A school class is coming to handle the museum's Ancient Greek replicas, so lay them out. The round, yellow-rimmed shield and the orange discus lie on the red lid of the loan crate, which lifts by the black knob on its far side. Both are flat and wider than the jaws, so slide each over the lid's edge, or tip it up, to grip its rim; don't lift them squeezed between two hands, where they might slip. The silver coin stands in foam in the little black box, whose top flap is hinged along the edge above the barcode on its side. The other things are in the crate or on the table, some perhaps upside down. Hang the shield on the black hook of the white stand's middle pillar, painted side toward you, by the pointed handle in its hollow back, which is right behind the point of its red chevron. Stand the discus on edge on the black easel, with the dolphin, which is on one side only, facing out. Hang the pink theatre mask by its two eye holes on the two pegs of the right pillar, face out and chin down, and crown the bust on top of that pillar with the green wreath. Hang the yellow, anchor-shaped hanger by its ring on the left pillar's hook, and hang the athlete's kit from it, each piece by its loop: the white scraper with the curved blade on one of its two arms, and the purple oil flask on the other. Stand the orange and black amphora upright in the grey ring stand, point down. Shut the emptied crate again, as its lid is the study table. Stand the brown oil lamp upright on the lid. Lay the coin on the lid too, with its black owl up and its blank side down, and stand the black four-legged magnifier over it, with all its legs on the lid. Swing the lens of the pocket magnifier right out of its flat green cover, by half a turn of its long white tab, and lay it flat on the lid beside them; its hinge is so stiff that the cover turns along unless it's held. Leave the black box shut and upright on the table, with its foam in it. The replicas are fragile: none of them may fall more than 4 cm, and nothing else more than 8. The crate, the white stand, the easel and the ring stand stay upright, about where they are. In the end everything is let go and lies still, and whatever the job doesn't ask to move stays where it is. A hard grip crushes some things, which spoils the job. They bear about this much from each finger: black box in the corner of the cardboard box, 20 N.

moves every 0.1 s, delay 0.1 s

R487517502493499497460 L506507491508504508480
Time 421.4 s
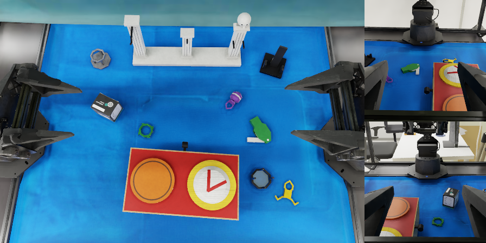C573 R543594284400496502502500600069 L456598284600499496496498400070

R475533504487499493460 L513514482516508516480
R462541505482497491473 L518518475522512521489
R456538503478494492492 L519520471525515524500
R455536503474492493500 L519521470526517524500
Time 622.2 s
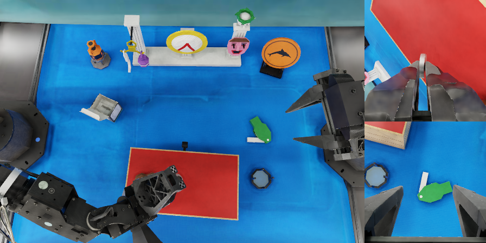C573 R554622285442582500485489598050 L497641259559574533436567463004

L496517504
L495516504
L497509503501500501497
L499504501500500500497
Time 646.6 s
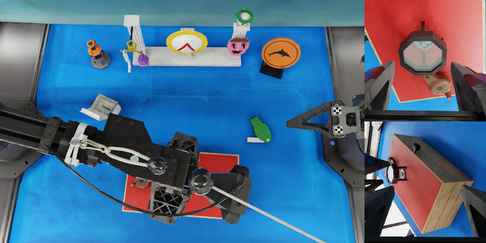C573 R554621286415552509553581526068 L495635260496600501470500405046

L465482519499530499489
L456489524499536498500
L456491526499536497500
L457493525499536496500
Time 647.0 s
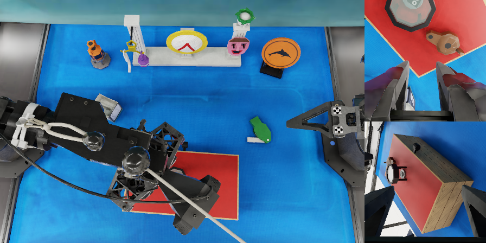C573 R554621286415552509553581526068 L482629265498600500435499424026

L456498525500537496500
L455505525500537497500
L455511525501537498500
L454519526501536500500
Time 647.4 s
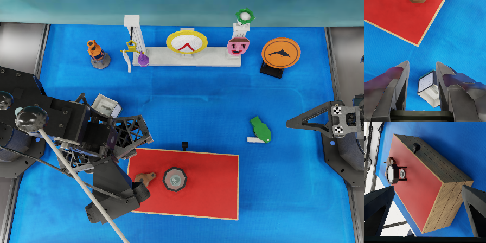C573 R554621286415552509553581526068 L466629273503600500406503466026

L453525525501536501500
L451532526501536503500
L449536526501536504500
L455541525501531505500
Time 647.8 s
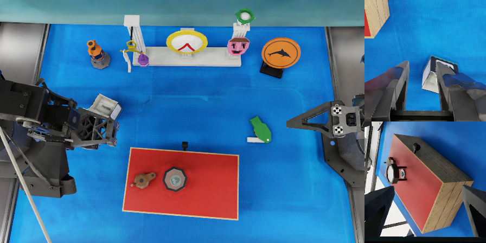C573 R554621286415552509553581526068 L449637282503600500401503515026

L461544523500526505500
L477546518500514505500
L489547514499504504500
L498531507499501503500
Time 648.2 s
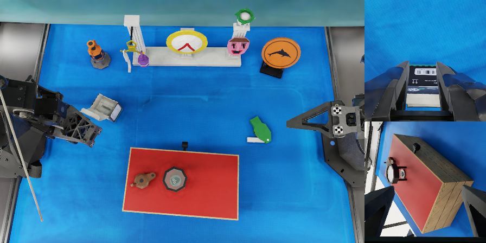C573 R554621286415552509553581526068 L438651289501600501410501544026

L501514502499500501500
L501505500
L499504500
L498504500
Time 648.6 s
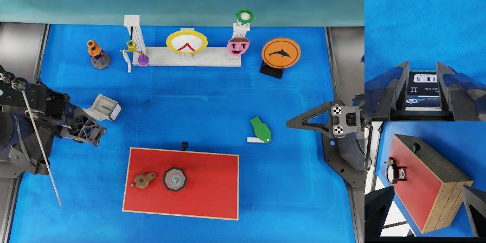C573 R554621286415552509553581526068 L439655290502600501410501544026

L498504500
L498504500
L497504500
L498503500
L499503500
hold
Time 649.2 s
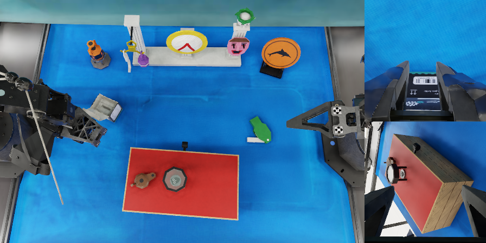C573 R554621286415552509553581526068 L439656290501600500410501544026

hold
hold
hold
L503499504
L507497508501499500500
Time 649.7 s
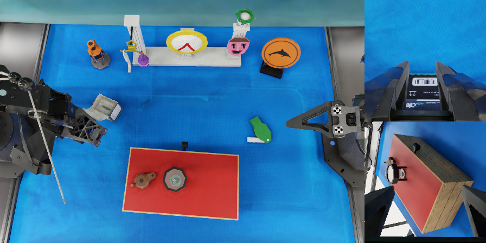C573 R554621286415552509553581526068 L439656290500600500410500544026

L508494510
L510491510
L510487510
L510484510500500498500
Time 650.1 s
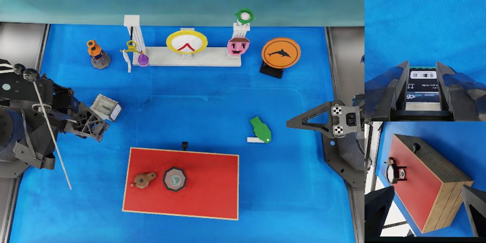C573 R554621286415552509553581526068 L440655293499600500410499543026

L510481511
L510480512
L511484515
L511488517
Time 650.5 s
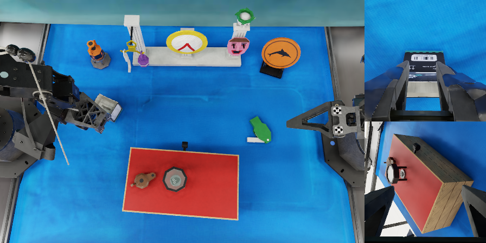C573 R554621286415552509553581526068 L442650297500600500410499544026

L512494519
L514498520
L514504519
L514508518
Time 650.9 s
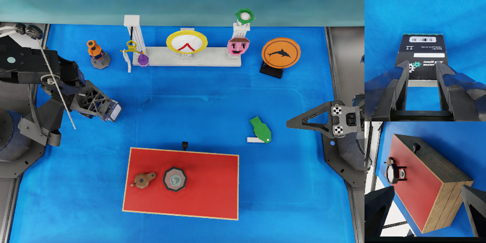C573 R554621286415552509553581526068 L444650304499600500410499543026

L509513514500500500500
L505515509
L502511505
L500507501500500500500
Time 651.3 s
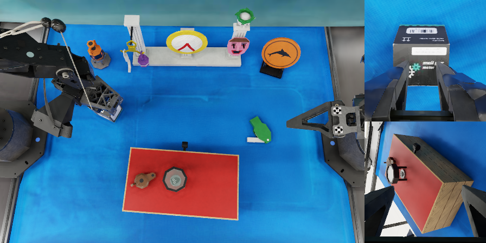C573 R554621286415552509553581526068 L447655308499600500410499543026

L498506500
L498506499
L498505499
L498506499
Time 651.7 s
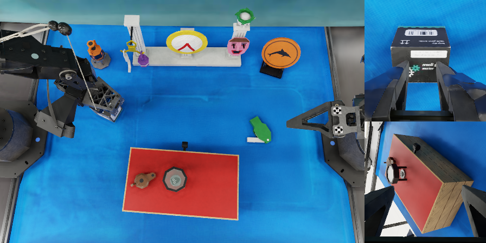C573 R554621286415552509553581526068 L446657308499600500410499543026

L501503499
L504500500501500499500
L503500500
L503500500
L503500500
L503500500
L503500500
L503500500
L503500500
L503500500
L503500500
L503500500
L503500500
L503500500
L503500500
L503500500
L502501500
L503500500
R498505504500499495476 L505478498501499497500
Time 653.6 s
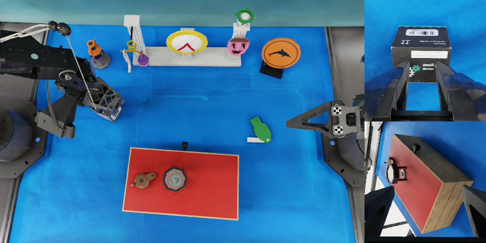C573 R554621286415552509553581526068 L447657308500600500410500543025

R496510507500498489476 L507456496502498495500
R494518514499498482487 L503447481503490485500
R494527515498497476500 L498448466503483476500
R494535517498496471500 L496451457499481470500
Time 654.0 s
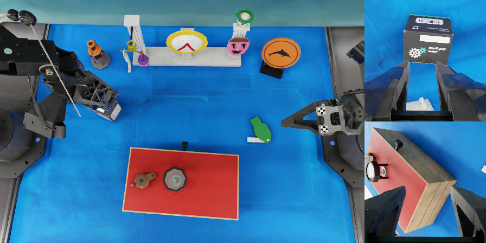C573 R552627289425565507564570532045 L447645305509600503406508534025

R493539518498495467500 L498451456496482467500
R494541519499494465500 L499454461491484469500
R494542519500493464500 L500457463488488472500
R495543520501493465500 L502472478492493483500
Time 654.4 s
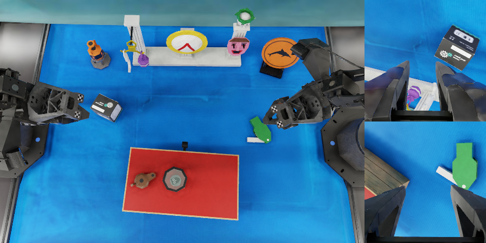C573 R550642295458591501585538537045 L446628291545589504411544510025

R495543520501492465500 L504485489496498492500
R498545514501494474500 L504494497499499497500
R501546508500497484500 L504496499
R502527504500499493500 L503497499
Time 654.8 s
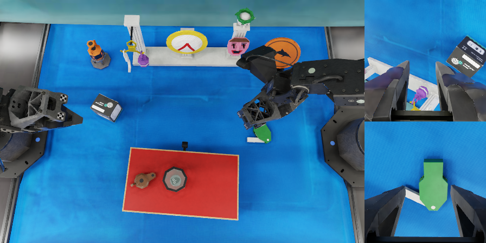C573 R549659300496600500589504545045 L446623287553584501416553504025

R501508503 L503497499
R500498501 L503496499
R499496501 L503497499
R499496501 L502497499
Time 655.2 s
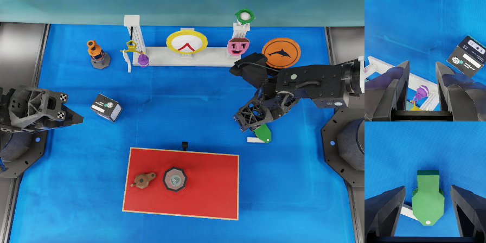C573 R550664301501600500589499546045 L447623287554584502416554504025

R499495500 L502497499
R499495501 L502498499
R499496501 L502498499
R499497501 L501498499
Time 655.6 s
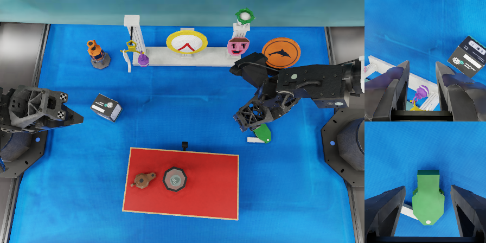C573 R550664301501600500589499546045 L447623287554584502416554503025

R499498501
R500499500
hold
hold
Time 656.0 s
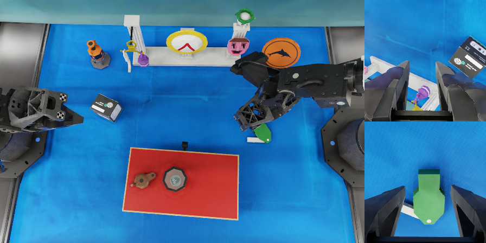C573 R549663301500600500589500546045 L447622287555584501416555503025

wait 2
R504512500
R506522500500500499500
R507524500
R507520498
R506515498
